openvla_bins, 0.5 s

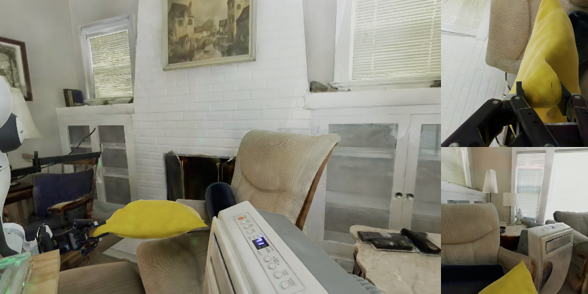R -448 316 885, 86 -23 46, 22 97 7, 39. Camera 532, -1 -99 -14

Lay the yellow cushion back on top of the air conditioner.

128 128 128 129 128 128 0
